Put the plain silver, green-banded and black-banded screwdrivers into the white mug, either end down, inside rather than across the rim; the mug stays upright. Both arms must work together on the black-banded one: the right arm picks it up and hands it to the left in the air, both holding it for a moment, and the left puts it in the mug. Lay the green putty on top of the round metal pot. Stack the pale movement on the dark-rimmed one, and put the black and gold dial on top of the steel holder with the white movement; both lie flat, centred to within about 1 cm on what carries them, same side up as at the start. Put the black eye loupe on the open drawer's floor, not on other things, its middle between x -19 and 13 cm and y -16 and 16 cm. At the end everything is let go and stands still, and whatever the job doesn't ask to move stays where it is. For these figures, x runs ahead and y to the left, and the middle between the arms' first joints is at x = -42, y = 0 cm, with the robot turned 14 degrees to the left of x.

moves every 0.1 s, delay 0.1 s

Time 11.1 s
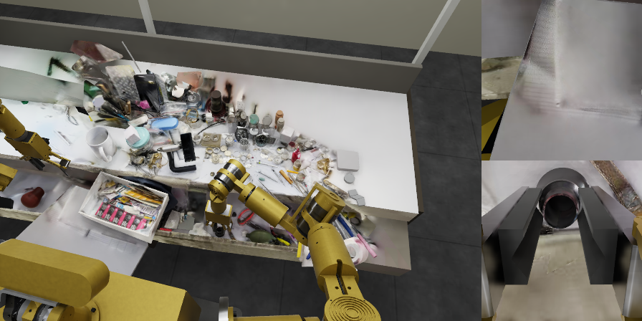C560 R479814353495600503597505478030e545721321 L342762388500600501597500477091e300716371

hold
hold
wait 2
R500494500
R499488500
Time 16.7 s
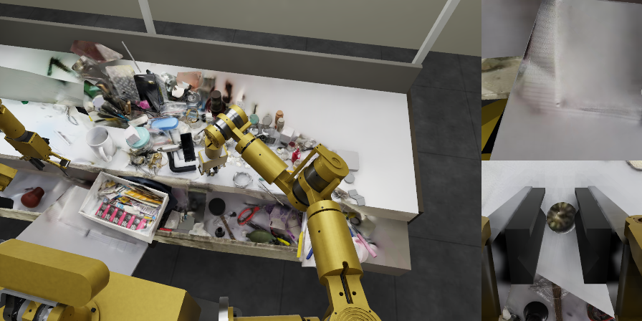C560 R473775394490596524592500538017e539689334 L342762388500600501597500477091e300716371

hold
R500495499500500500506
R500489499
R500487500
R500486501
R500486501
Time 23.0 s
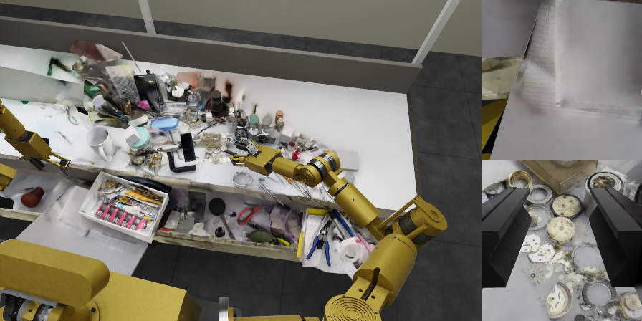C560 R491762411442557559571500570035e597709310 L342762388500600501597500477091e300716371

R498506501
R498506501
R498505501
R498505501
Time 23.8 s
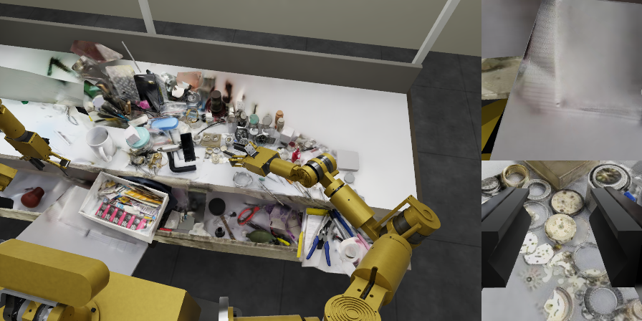C560 R489766413443557559571500570035e594711311 L342762388500600501597500477091e300716371

R499503501
R499503500
R499502500
R499502501
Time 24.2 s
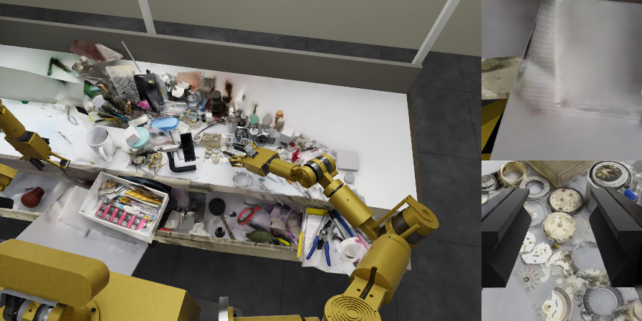C560 R489766413443557559571500570035e594712311 L342762388500600501597500477091e300716371

R499503501
R499503500
R499503500
R499502500
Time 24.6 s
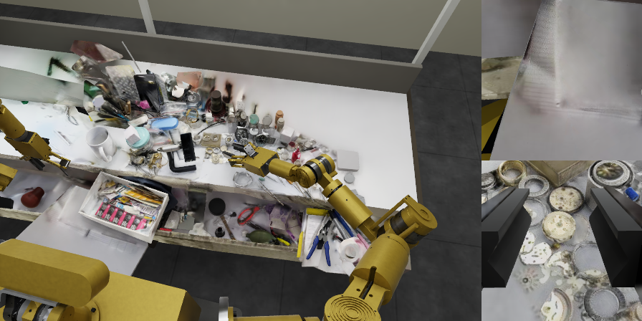C560 R489767414443557559571499570035e593712311 L342762388500600501597500477091e300716371

R499502500
R499503500
R499503501
R499502501
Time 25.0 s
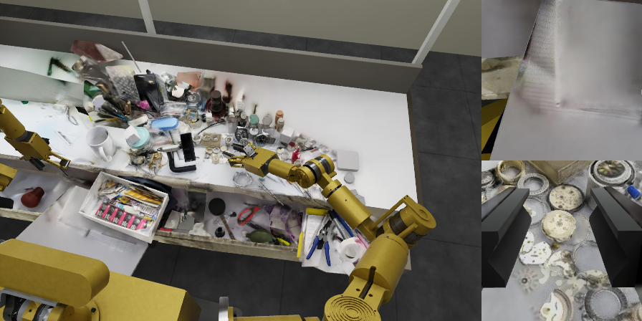C560 R489768414443557559571500570035e593713311 L342762388500600501597500477091e300716371

hold
hold
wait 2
R499504500500500500495
R498507500500500500495
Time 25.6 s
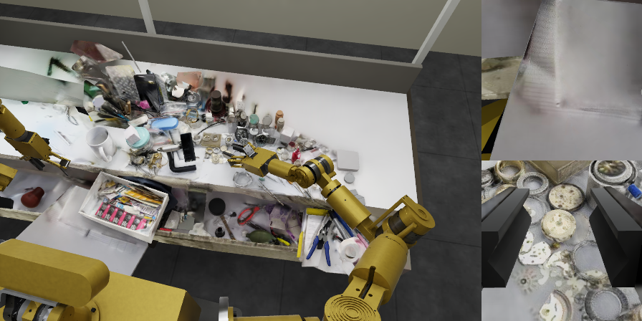C560 R488769414443557559571499570035e592713311 L342762388500600501597500477091e300716371

R498509500
R498509500
R497508502
R496507503
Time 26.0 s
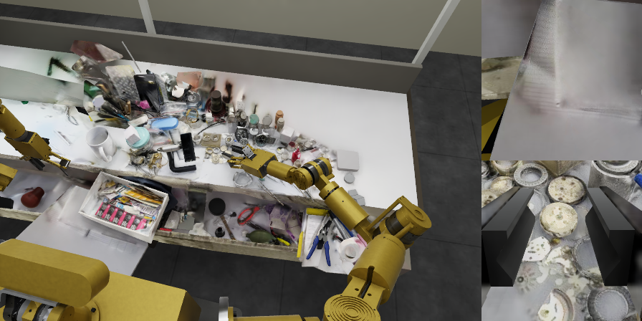C560 R488772415443557559571499570031e591715311 L342762388500600501597500477091e300716371

R497505501
R499504500
R500502500500500500485
R500501500500500500485
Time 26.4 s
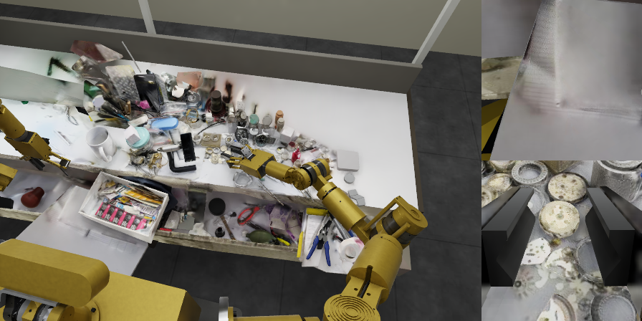C560 R487773415442556559572500570025e590716311 L342762388500600501597500477091e300716371

R500500500500500500491
R500500500500500500494
R500501500500500500494
R500500500500500500494
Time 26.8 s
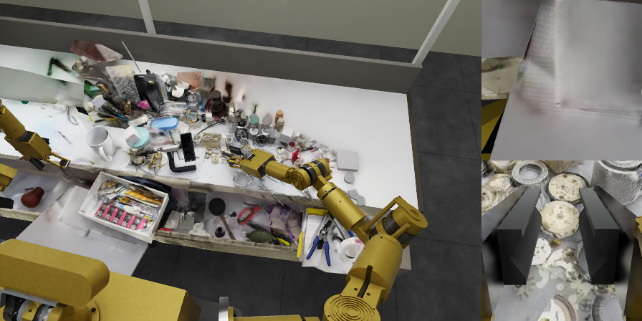C560 R487773415442556559571500570022e590716311 L342762388500600501597500477091e300716371

R501494498500500500504
R503489497
R502490500501507500500
R499491503502515501500
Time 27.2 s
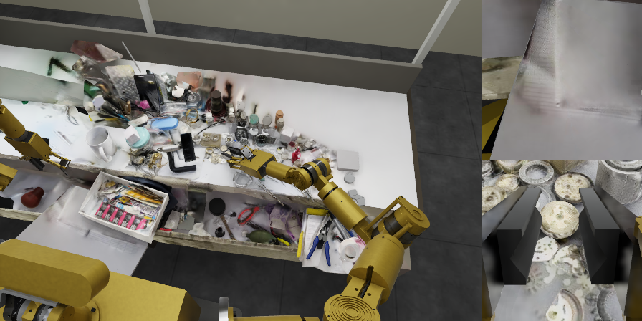C560 R488772415446557562576501565022e589717311 L342762388500600501597500477091e300716371

R493490500504515500500
R492491500504514500500
R493493500503515500500
R491494498502515502500
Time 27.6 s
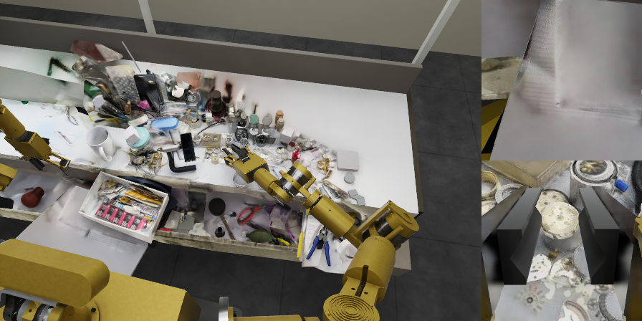C560 R488769416464554576589498545022e582723311 L342762388500600501597500477091e300716371

R490493499502515502500
R490493498502516502500
R488492498502515502500
R487493498502515502500
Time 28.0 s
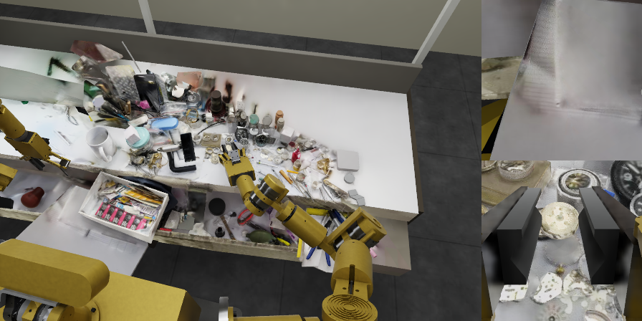C560 R488766417480551584597498524022e567732310 L342762388500600501597500477091e300716371

R489492499502516502500
R487493498501515502500
R487493498502515502500
R488493498502515502500
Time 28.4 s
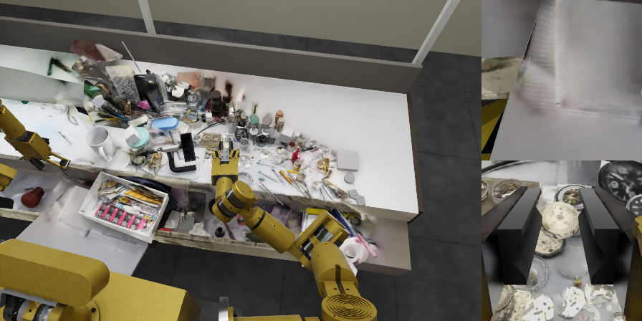C560 R486762418504547588600500495022e544736309 L342762388500600501597500477091e300716371

R489497497501508501500
R491498498
R498500500
hold
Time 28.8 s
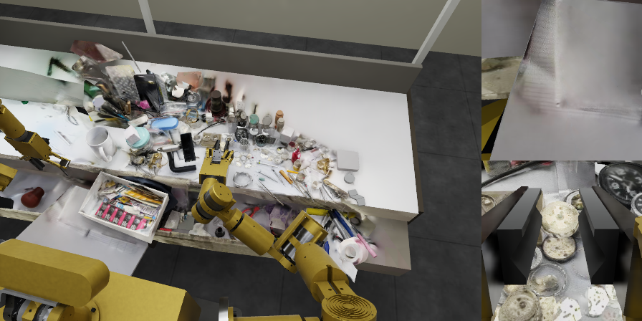C560 R484761417510546588599501488022e534736308 L342762388500600501597500477091e300716371

hold
R500505501
R499509502
R500512502
R500512502
R500512501
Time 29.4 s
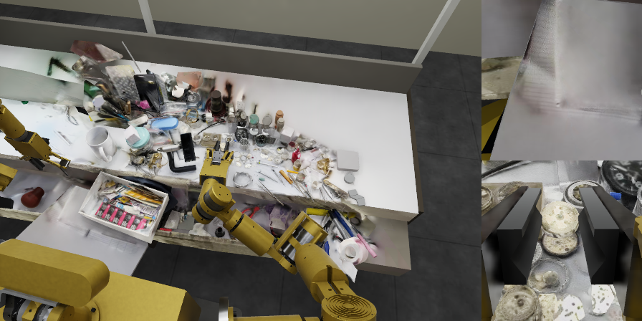C560 R483765418510546588599501488022e534737307 L342762388500600501597500477091e300716371

R500512501
R500512502
R501512503
R501509502
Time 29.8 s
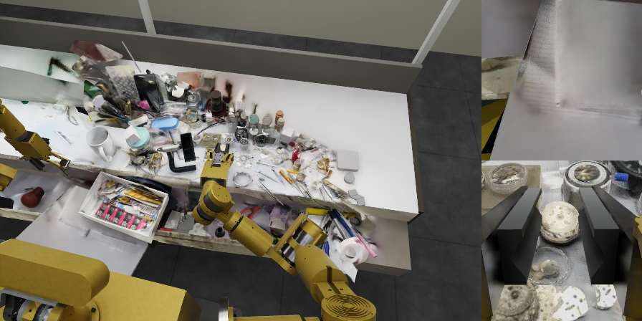C560 R483770419510546588599501488022e534737306 L342762388500600501597500477091e300716371

R501507501
R500503501499500500514
R500501500499500500506
hold
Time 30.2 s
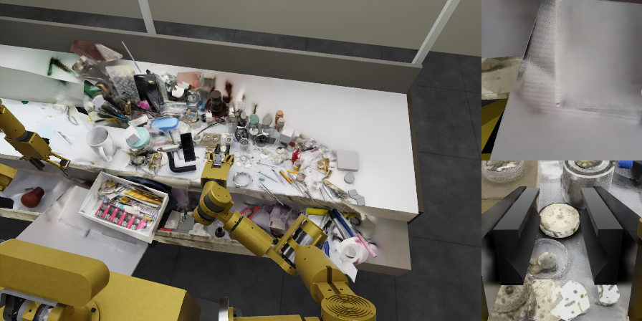C560 R484772419510547588599501488030e534738306 L342762388500600501597500477091e300716371

hold
hold
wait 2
R500494498
R500489496
